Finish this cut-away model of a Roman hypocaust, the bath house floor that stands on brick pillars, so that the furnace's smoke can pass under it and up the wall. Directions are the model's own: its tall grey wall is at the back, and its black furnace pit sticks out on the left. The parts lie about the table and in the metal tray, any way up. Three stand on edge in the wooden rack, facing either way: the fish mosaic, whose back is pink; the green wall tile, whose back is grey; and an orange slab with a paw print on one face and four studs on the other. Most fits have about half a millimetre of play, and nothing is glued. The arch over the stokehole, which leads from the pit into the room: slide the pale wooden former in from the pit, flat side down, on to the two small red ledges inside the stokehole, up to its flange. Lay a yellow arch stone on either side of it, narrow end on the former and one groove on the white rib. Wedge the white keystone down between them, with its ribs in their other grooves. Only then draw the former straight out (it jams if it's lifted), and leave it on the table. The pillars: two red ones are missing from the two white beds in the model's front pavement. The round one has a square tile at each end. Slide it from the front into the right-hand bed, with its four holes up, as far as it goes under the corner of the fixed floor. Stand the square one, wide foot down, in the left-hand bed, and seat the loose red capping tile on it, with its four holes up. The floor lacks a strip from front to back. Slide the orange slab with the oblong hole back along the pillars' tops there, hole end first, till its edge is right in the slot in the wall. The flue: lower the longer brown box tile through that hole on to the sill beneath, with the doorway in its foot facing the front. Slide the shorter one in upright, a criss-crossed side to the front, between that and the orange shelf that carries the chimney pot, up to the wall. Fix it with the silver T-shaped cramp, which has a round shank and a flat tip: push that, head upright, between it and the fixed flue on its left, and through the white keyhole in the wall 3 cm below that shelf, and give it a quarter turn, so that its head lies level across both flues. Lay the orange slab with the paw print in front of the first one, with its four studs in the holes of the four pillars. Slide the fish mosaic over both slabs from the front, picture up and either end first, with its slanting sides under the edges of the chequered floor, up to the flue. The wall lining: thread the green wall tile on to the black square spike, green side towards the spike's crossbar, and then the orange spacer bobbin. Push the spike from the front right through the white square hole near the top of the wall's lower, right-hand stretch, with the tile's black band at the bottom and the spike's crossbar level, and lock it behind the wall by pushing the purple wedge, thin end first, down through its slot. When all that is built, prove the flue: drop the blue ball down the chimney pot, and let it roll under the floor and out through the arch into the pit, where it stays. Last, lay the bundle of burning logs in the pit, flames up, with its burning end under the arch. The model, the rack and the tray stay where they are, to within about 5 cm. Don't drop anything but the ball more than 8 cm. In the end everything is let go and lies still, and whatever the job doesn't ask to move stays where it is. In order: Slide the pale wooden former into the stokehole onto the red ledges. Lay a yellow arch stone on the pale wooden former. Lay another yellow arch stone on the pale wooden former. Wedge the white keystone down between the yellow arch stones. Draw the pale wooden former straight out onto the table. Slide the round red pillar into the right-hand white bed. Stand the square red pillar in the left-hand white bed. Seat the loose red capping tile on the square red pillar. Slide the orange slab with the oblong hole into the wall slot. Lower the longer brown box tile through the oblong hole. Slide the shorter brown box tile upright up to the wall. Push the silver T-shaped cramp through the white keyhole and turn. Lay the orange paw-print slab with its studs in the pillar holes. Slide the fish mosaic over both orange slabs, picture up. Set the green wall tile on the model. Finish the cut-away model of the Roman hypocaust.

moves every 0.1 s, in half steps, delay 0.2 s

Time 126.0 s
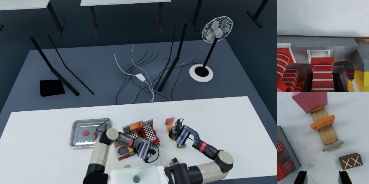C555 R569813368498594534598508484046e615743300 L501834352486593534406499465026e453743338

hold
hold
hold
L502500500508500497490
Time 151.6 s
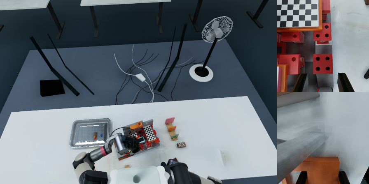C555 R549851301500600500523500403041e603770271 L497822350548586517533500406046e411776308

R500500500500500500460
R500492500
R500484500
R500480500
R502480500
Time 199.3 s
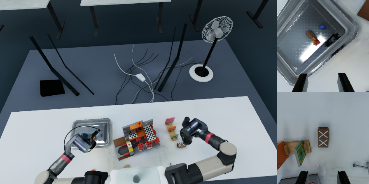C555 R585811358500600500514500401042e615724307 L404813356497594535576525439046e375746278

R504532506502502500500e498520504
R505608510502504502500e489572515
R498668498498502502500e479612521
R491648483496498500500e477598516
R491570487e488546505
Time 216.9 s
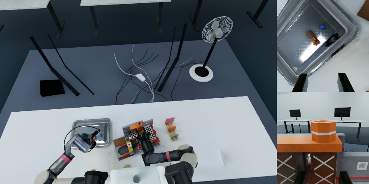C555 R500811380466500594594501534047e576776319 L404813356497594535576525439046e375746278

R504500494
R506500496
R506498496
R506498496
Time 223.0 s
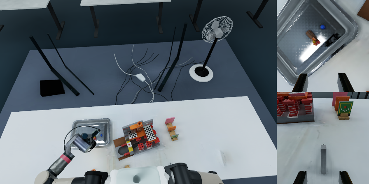C555 R565839299480541589598500521047e608765274 L404813356497594535576525439046e375746278

R497506520502500500489
R497508520e500498494
R497506514e503496490
R499504512
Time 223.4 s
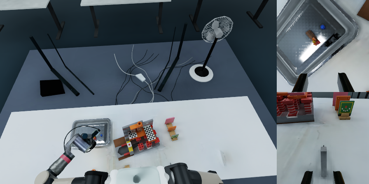C555 R564840303480540589598500522029e608765275 L404813356497594535576525439046e375746278

R499506514
R499506520
R497506520
R497504514
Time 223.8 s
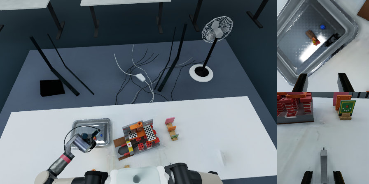C555 R564841305480541589598500521029e607765274 L404813356497594535576525439046e375746278

R497506514
R497508516
R497506520
R497506520
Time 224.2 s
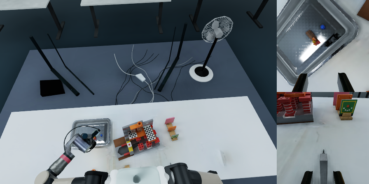C555 R563843308480540589598500521029e607766275 L404813356497594535576525439046e375746278

R497504514
R497502508500500500471
R500500502500500500471
R500500502500500500485
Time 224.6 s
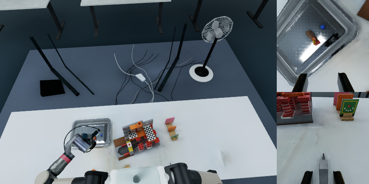C555 R563844310480541589598500521016e607766277 L404813356497594535576525439046e375746278

R500500502502500500490
R500498502502500500490
R500500502500500500490
R500492502
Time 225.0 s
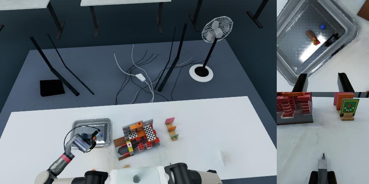C555 R563844310480540589598500521011e607766277 L404813356497594535576525439046e375746278

R502484502
R502480500
R500480498
R500480496
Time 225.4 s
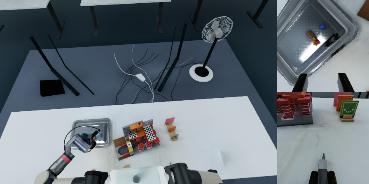C555 R563841311480540589598500521011e608765277 L404813356497594535576525439046e375746278

R502480496
R502480498
R500484498
R500492496
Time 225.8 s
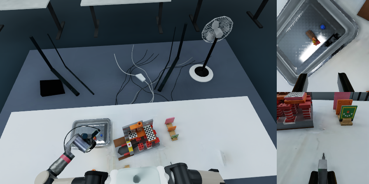C555 R563837311480540589598500521011e610762278 L404813356497594535576525439046e375746278

R502498496
hold
hold
hold
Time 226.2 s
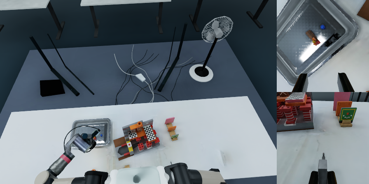C555 R563836311480540589598500522011e610762279 L404813356497594535576525439046e375746278

R493494516504500500490e499502508
R471478566510504499490e494510530
R439452628518508501490e486516561
R408418668526506508490e478518587
R385386678525502510490e471512604
R372360665523498512490e466504610
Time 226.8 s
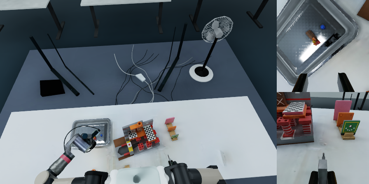C555 R552828332484531594598498518011e607763289 L404813356497594535576525439046e375746278

R368344635521490512490e462494608
R379348594517484509490e463484596
R402372557514484507490e469482576
R438418530508488507490e479488547
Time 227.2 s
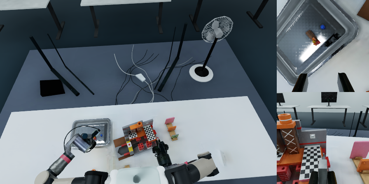C555 R527799359477517596597501523011e601763307 L404813356497594535576525439046e375746278

R473464510504496504490e491494519
R494490502
R498498500
hold
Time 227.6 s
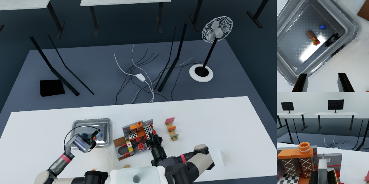C555 R520789363472513595596502527011e598761315 L404813356497594535576525439046e375746278

hold
R492510499e492508501
R476538492504498500490e474530500
R457568483506498500490e450554497
R440584468508494501490e432568491
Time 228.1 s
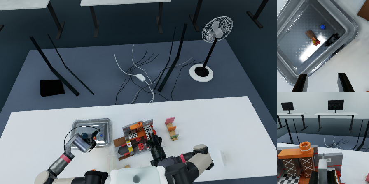C555 R518792362472511595596502528011e594765315 L404813356497594535576525439046e375746278

R429578455510492503490e427566487
R433562453510490503490e433556485
R452538467506492502490e455534489
R481516485e480514495
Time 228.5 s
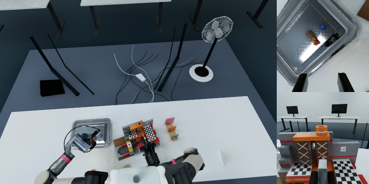C555 R505806355467504594594501533011e584775314 L404813356497594535576525439046e375746278

R496502496
R500500500
hold
hold
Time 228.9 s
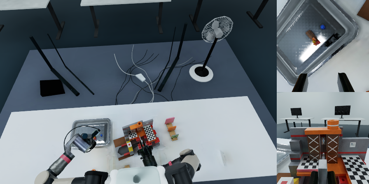C555 R503808353466503594594501534011e579778313 L404813356497594535576525439046e375746278

R493502520e494500506
R478502555e487496519
R475496566e482494523
R487494539e491496513
R497498510
hold
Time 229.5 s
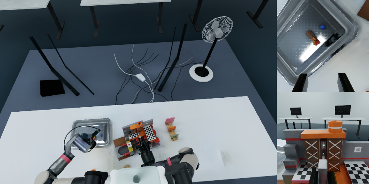C555 R499808363466503594594501534011e578777316 L404813356497594535576525439046e375746278

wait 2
R495500508
R493500516
R495498516
R495498514502500500490
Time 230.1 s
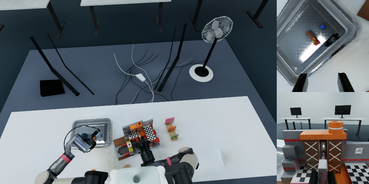C555 R499808364466504594594501534011e577777316 L404813356497594535576525439046e375746278

R493500518
R495500514
R495498514
R493498518502500498490
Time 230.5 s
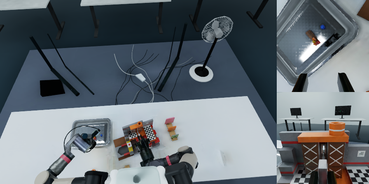C555 R498808367466503594594501534011e576777317 L404813356497594535576525439046e375746278

R495498516
R495500514
R493500516
R493498514
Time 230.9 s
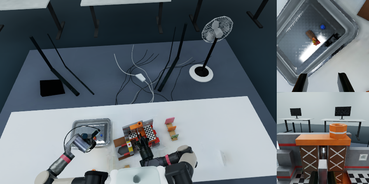C555 R497809369466502594594500534011e575777319 L404813356497594535576525439046e375746278

R495498510
R497498508
R497498508
R497500508
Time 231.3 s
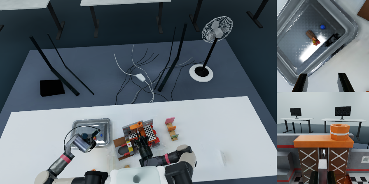C555 R496808371466502594594500534011e574776319 L404813356497594535576525439046e375746278

R497500508
R497498508
R497498508
R495498510
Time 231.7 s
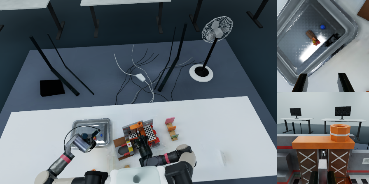C555 R495808373466502594594500534011e574776320 L404813356497594535576525439046e375746278

R495500510
R497500508
R498500506
R496500506
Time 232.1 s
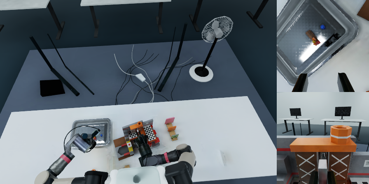C555 R495808374466502594594500534011e573776320 L404813356497594535576525439046e375746278

R496500506
R496500506
R498500506
R498500504
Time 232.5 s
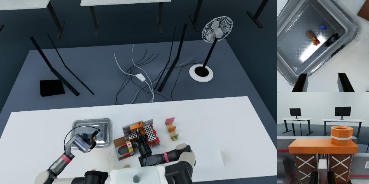C555 R495808375466502594594500534011e573776321 L404813356497594535576525439046e375746278

R498500504
R498500506
R498500506
R496500506
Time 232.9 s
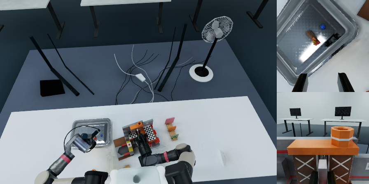C555 R494808376466502594594500534011e573776321 L404813356497594535576525439046e375746278

R496500506
R498500504
R498500502
R498500504
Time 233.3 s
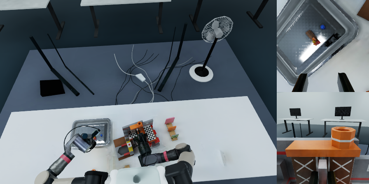C555 R494808377466502594594500534011e572776321 L404813356497594535576525439046e375746278

R498500506
R498500504
hold
hold
hold
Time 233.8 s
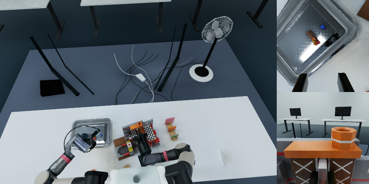C555 R494808378466502594594500534011e572776321 L404813356497594535576525439046e375746278

hold
R498500500499500512490
R498502500496502522490
R498502496497502514490
R498500496
R500500496
R500500494
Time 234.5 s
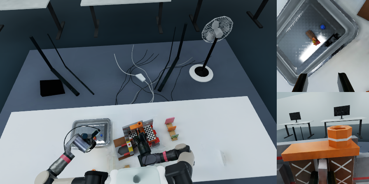C555 R494808378467500594594509533011e571776321 L404813356497594535576525439046e375746278

R500500494
R500500494
R500500494
R500500494
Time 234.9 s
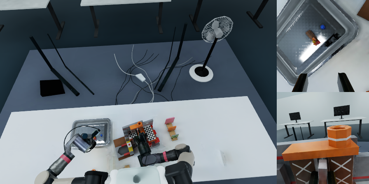C555 R494808377467501594594510533011e571777321 L404813356497594535576525439046e375746278

R500500494
R500500494
R500500500
hold
